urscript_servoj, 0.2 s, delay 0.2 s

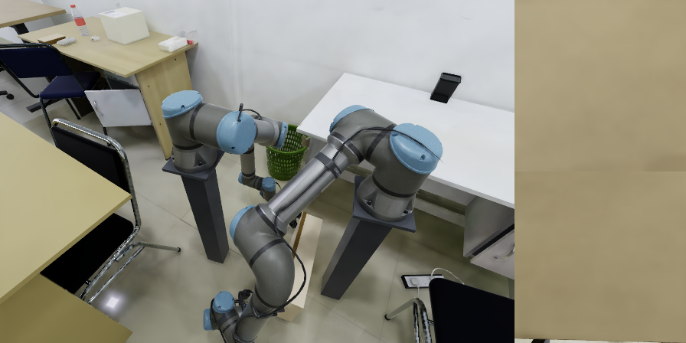R joints 51 -212 -36 -95 113 103, -212 -90 145, 46 -85 -25, 1 -27 96, 88. L joints -98 -215 -52 -82 23 258, 224 -112 146, -53 -84 -8, 1 9 -100, 88. Camera -532 -86 1314, 66 21 -72, 30 -95 0
servoj([0.8832, -3.7005, -0.6237, -1.6667, 1.9665, 1.7999]) # right
rq_move(0) # right
servoj([-1.7167, -3.7534, -0.9074, -1.4369, 0.3954, 4.4981]) # left
rq_move(0) # left

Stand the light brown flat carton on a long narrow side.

servoj([0.8854, -3.7257, -0.5880, -1.6897, 1.9700, 1.7956]) # right
servoj([-1.7290, -3.7642, -0.8938, -1.4381, 0.3920, 4.4964]) # left
